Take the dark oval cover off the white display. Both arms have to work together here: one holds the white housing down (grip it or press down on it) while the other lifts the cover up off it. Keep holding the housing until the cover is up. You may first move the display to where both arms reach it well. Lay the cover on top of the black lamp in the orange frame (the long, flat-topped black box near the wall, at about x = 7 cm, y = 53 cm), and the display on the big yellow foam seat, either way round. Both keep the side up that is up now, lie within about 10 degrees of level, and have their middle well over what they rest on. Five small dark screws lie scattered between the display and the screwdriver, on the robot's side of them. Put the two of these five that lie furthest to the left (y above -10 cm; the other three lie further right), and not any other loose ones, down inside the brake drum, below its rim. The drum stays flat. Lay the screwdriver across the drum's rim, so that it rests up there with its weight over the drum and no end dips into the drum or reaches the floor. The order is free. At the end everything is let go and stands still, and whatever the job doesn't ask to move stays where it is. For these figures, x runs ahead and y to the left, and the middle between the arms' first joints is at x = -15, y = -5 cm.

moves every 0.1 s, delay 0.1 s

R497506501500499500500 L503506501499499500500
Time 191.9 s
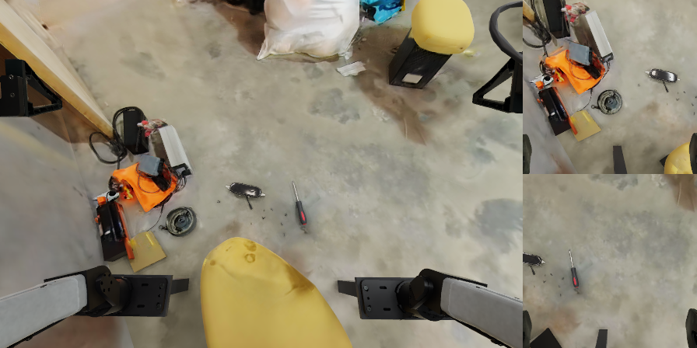C567 R591565308502587549600500497098 L414568307501590544600498501098

R494511502500497500500 L505512502499497499500
R488521503501494500500 L510522504498494498500
R482525503503491500500 L513528505498491497500
R478529502503490500493 L516532504498488497500
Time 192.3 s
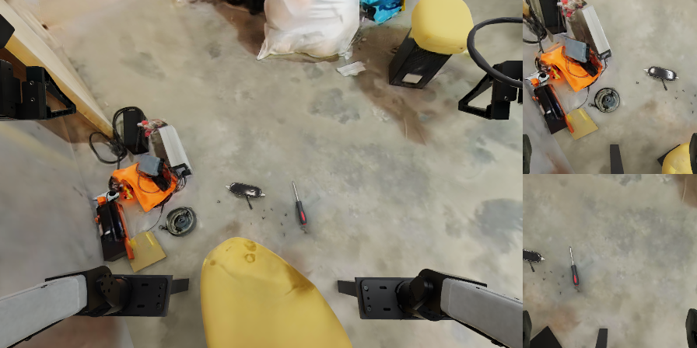C567 R590572309500588547600500499098 L416574309502591542600497502098

R476530502503489501493 L516533503498486497500
R477528502502489501500 L514529501498486497500
R476529502502489501495 L514529502498485497500
R476529503503489501495 L514530504498485497500
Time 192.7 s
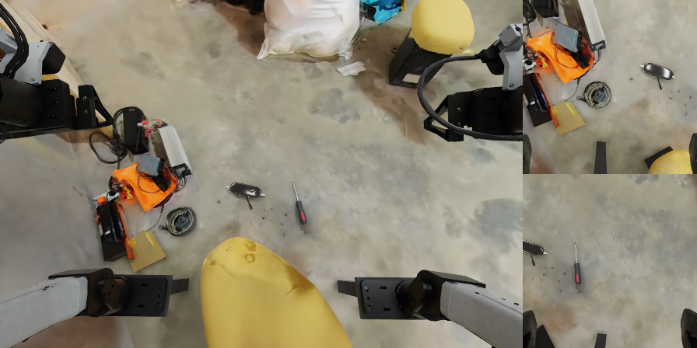C567 R584584310495588547600500510091 L422587311501593537599495511098

R475531503503489501500 L515534504498485496500
R482519501502492501500 L509524503498488497500
R482519501502491502495 L510527503497488497495
R480522504503490502495 L512530506497487497495
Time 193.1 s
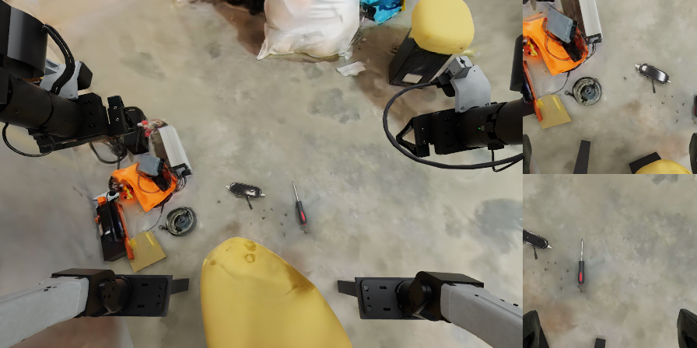C567 R578595312491588547598500519086 L427596313500594535597492522097

R475531503502488502500 L515539506495487497500
R481521501501491501500 L510529503496489498500
R481522502501491501500 L510528503496488498500
R480527505502490501500 L512530505497488498500
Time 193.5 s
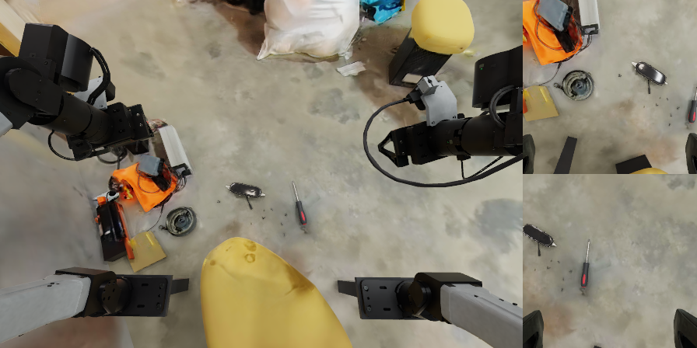C567 R572604313486587548596500528083 L432607315500595531594490531094

R476536504500489502500 L516538506496487497500
R482528500498491502500 L510530501496489498500
R481526501499491502492 L510529502496489498500
R479527505501490501492 L512530505497488498500
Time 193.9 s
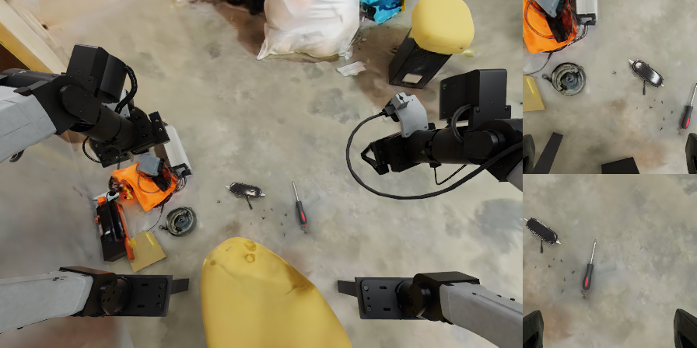C567 R567614314481586547593501536081 L436617317500596528591489540094

R475535504500488501500 L516539506495487497500
R482527500499491501500 L510530501495489498500
R482526500499491502495 L511528501496489498495
R479528503501490502495 L513530504497489497495
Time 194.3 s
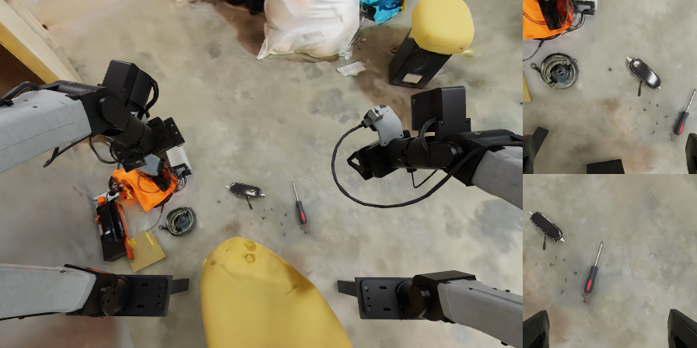C567 R562624316477586545589500545074 L441627319500597524586488549093

R475536503500488502500 L517539505496488497500
R481528498498491501500 L511531500495490498500
R481527499499491501500 L512529500495489498500
R479528503501490502500 L515531503497489497500
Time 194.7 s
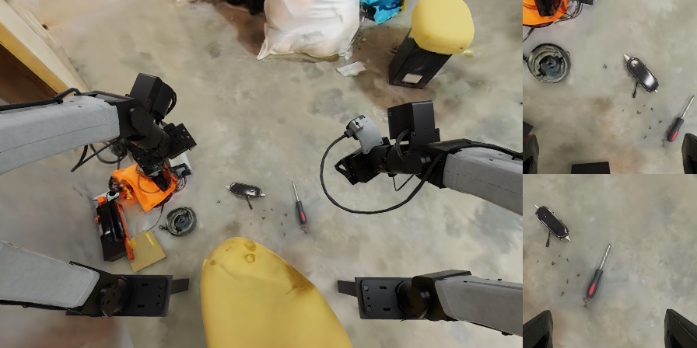C567 R557634317473586544585501553071 L445638321499598521581488557089

R476537502499488502500 L519538505496488496500
R482528497498491501500 L514528501496490497500
R481526498499491501492 L514528502496490496500
R478527503501490502492 L517528508497489495500
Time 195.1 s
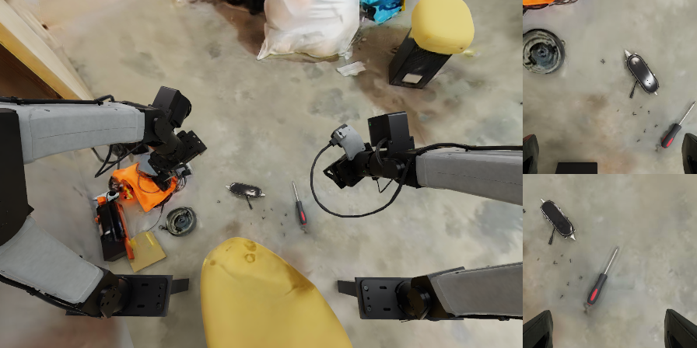C567 R551644318468585541580501560069 L449648322499599517575490565089

R476536502499488502500 L521536509496488495500
R482528498498491501500 L518524509498490496500
R481525501500490501495 L519522512499490495500
R477524508502490502495 L521524515499489495500
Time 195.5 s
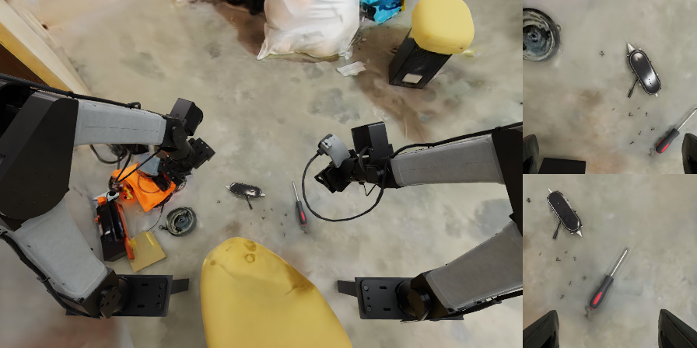C567 R547655318465586537575501567062 L453659322500599511569492572089

R474533507501488502500 L524533516498488495500
R479521508502491502500 L519525509498491496500
R477519512503490503500 L519525510498490495494
R475521515504489503500 L521526514499489495494
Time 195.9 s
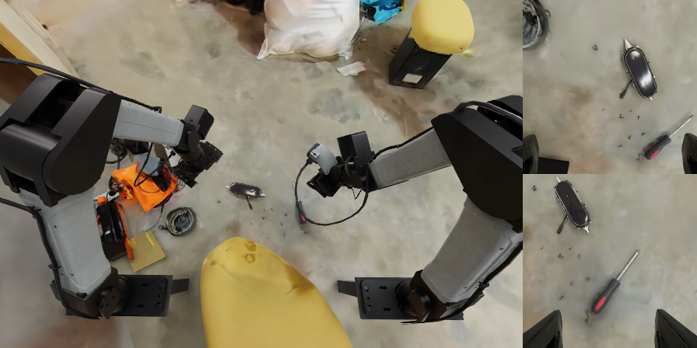C567 R542666318462586533568502574059 L458670324502600508561493579086

R471530514503488503500 L524534516498488494500
R478521508502491503500 L519525508498491496500
R478521509502491503492 L519525508498490495500
R475523513503490503492 L521527512498489495500
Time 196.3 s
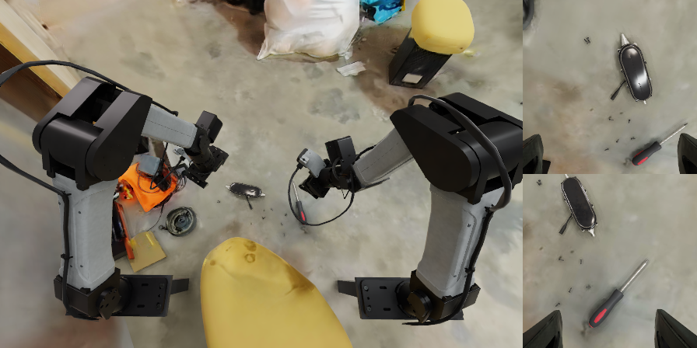C567 R537676319459586530562502579057 L462679326504600505554493584084

R471531514503488503500 L524535515498488494500
R477523508502490503500 L519527508497491496500
R477523508502490503495 L519527507497490496500
R475525511503489503495 L522529511498489495500
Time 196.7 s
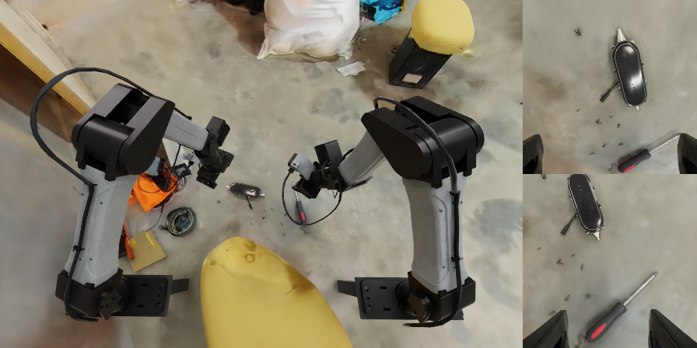C567 R532686321456586526554502584051 L466689329506600503546494589084

R471532512503488503500 L524537511497488495500
R477523507502490503500 L518528505496491496500
R477523507502490503495 L518527505496491495500
R475525510503489504500 L520528509497490495500
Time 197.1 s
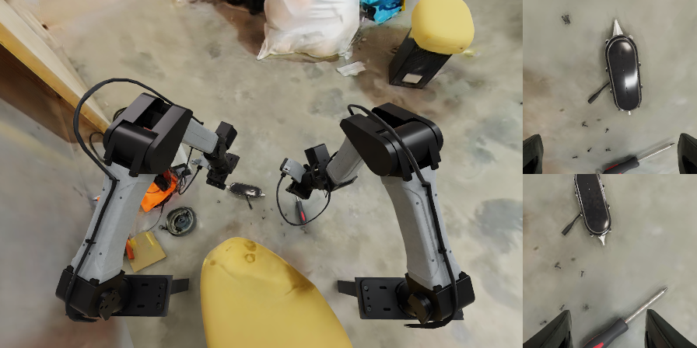C567 R526696323453585523547502588046 L471700331508600501538496592084

R471533510503488503500 L523534510497488495500
R478525504501490503500 L517527503496491496500
R478525503501490503500 L515525501496492496495
R476527507501489503500 L515524504497492496495
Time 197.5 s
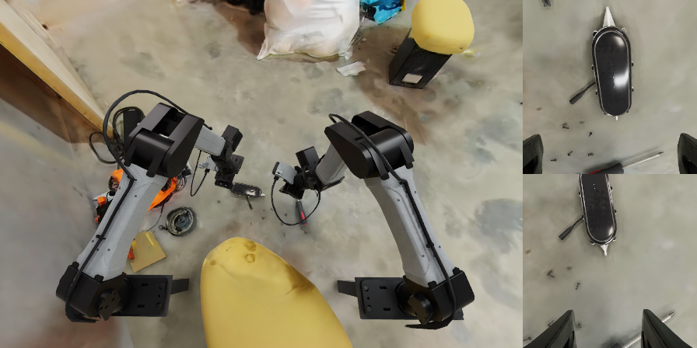C567 R521705325450585520538501592043 L475709334512599500530497595083

R474530507502489503500 L516525506497492496500
R475532503501489503494 L513529501497493497500
R475532502501490503494 L511531499497495498500
R476530504501492503500 L509532499498496498500
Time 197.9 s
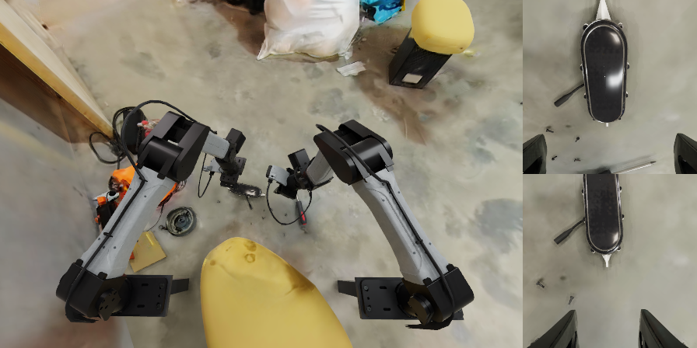C567 R515716327448584516530501595039 L478717336514599499523497597079

R478526503501494503500 L507530498498497498500
R483517502500496502500 L505521498498498498500
R485514501500497502500 L505514499
R485512502500498502500 L506510501
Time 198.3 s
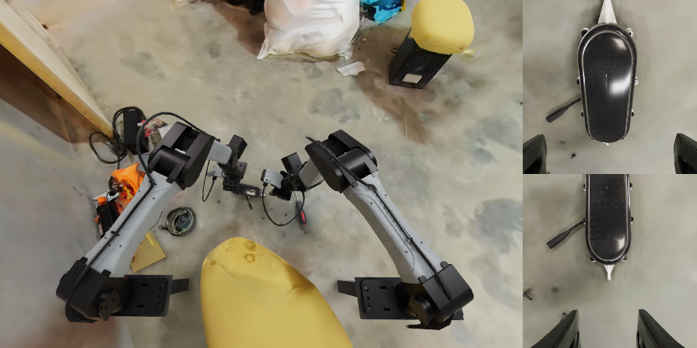C567 R511724328447584513525501597037 L479726335515599498521499598079

R486512502500498502500 L506509501
R488512500 L504509499
R490510500 L503508497
R490509500 L503506497
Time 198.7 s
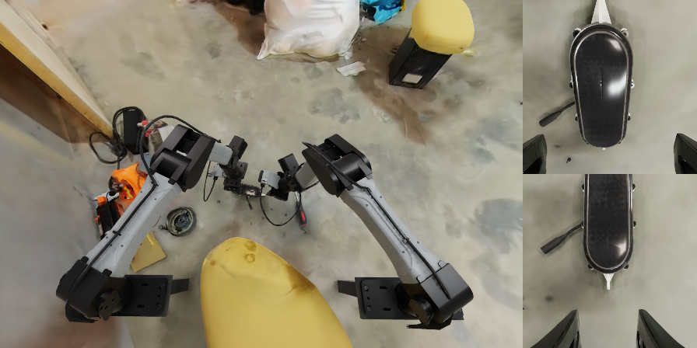C567 R509728328447584513524500597037 L479728336515599499521498598079

R490508500 L504504498
R489509500 L504503499
R490508500 L504503498
R492506500 L504503498
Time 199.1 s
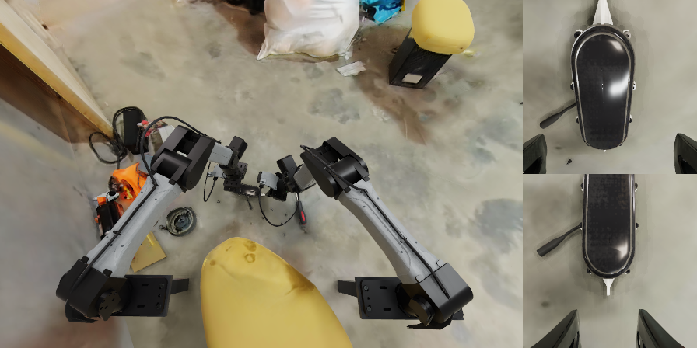C567 R508730329447584513523500597037 L479728336515599499521498598079

R493504500 L504504498
R494502501 L504504498
R494501501 L504504498
R494502500 L503503497
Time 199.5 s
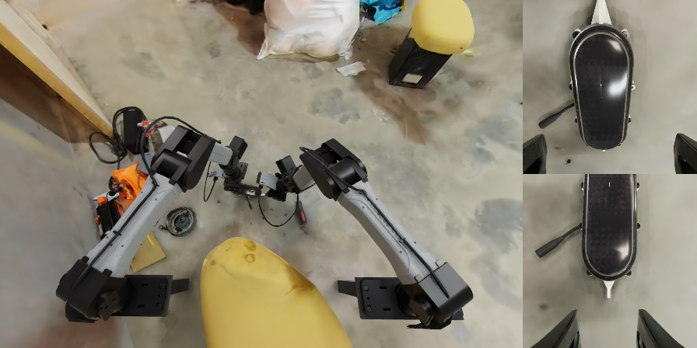C567 R507731328447584513523500597037 L480728336515599499521498598079

R494501500 L503503497
R494502500 L503503498
R494502500 L503502498
R494501500 L503502498
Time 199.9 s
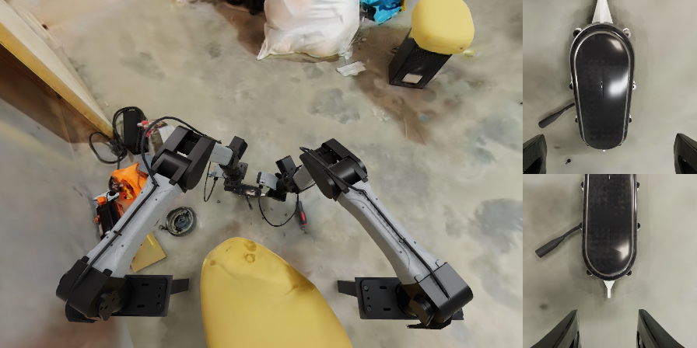C567 R507731328447584513523500597037 L480729336516599499521498598079

R494501500 L503502498
R494502500 L503502498
R494502500 L503502498
R494501500 L503502498
R494501500 L502502498
R494501500 L502502498
R494501500 L502501499
R494502500 L502501499
R495501500 L502501499
R497501499 L502501499
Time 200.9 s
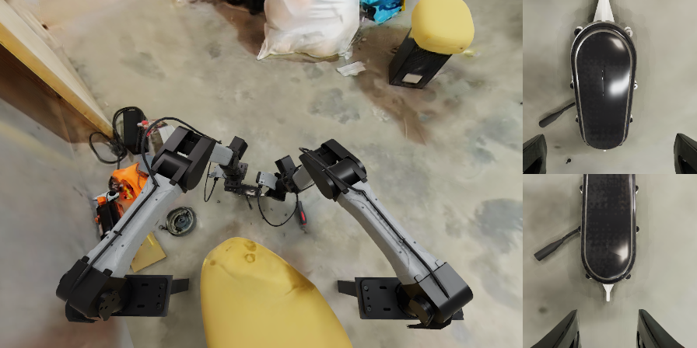C567 R506731329446583513523500597037 L480729336516599498521498598079

R498501499 L502501499
R498501499 L502501499
R498501499 L502501499
R498501499 L501501499
R498500499 L501501499
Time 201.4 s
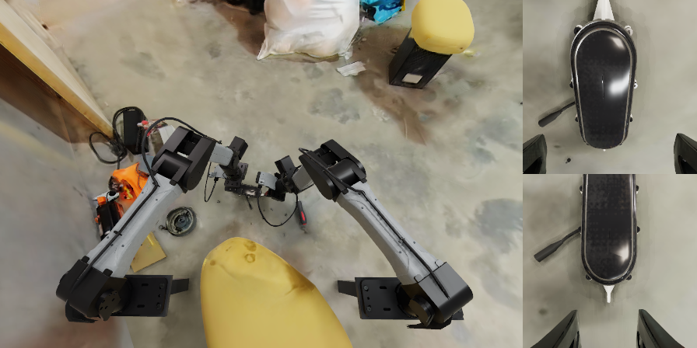C567 R506732329446583513524500597037 L480729336516599498521499598079

hold
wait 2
R498505500 L502506499
R498511501500501501500 L504511497500501500500
R499519500 L506518495500502501500
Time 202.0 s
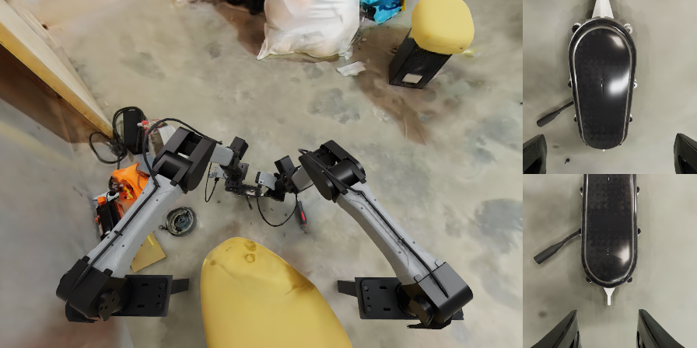C567 R506732329446583513524500597037 L481730336516599498521498598079

R500523498500502500500 L507520493
R500517498 L505515495500502501500
R500513500 L502511498
R498509504 L501509502
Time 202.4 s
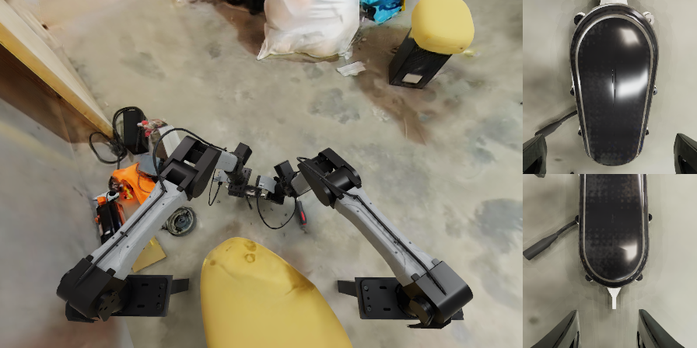C567 R506739328445583513525501597037 L483736333516599497523500597079

R498509505 L501509503
R499510503 L500509501
R501508501 L499507500
R501508501 L499506501
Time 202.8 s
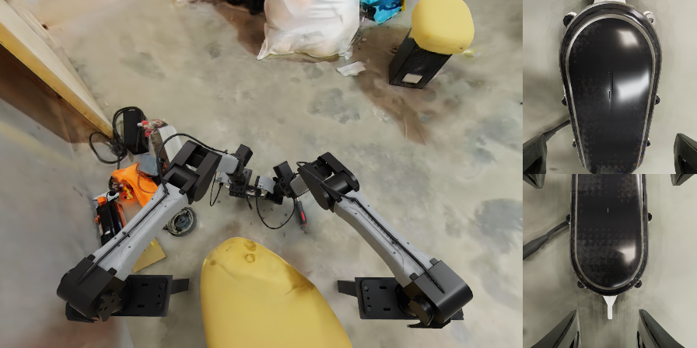C567 R505742328445582513525501597037 L484739333516599497523499597079

R500507502 L500506502
R500506503 L500506502
R500507502 L499507501
R500508502 L498508500
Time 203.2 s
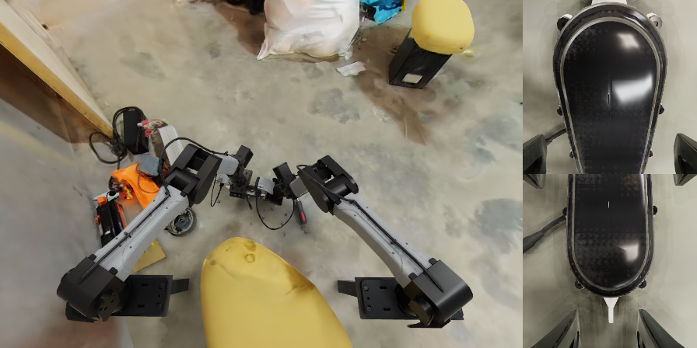C567 R505745328445582513525501597037 L484741333516599497523499597079

R500506502 L499506501
R501503501 L499503501
R501501502 L499500502
R501500503 L500499503
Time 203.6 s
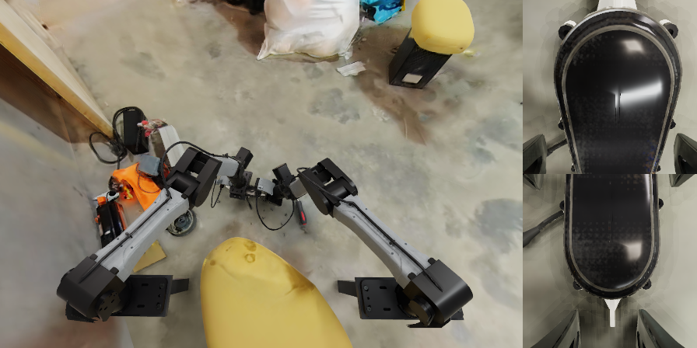C567 R504747328445582513525501597037 L483743333516599497523500597079

R501500503 L500499503
R501500502 L500499503
R501500502 L499499502
R501500502
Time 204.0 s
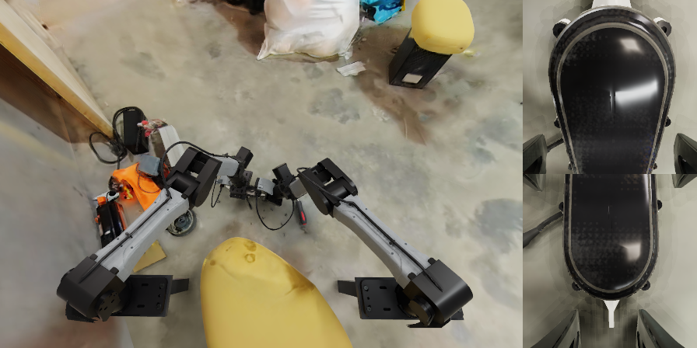C567 R504746328445582513525501597037 L484743333516599497523499597079

R501500502
R501500502
R501500502
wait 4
R500500501500501500495
R500500501500501500495
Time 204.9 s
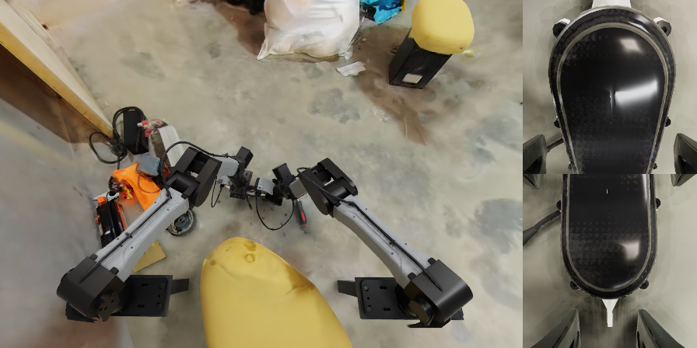C567 R505747329446583514525501597036 L484743333516599497523499597079

R500500500500501500490
R500500500500500500490
R500500499500500500490
R499500499500500500490
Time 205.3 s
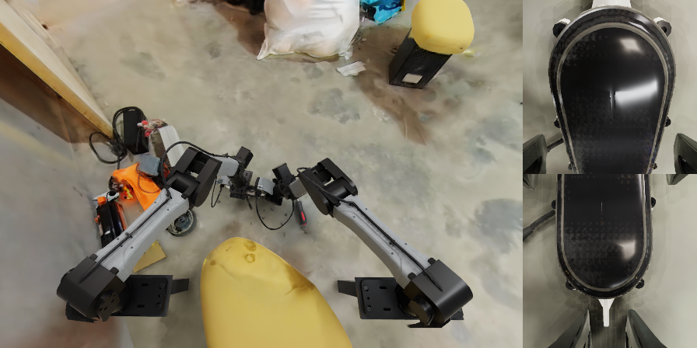C567 R505747329446583514526500597023 L484743333516599497523499597079

R499500499500500500490
R499500498499500501491
R500500498499500501492
R499500499500499501495
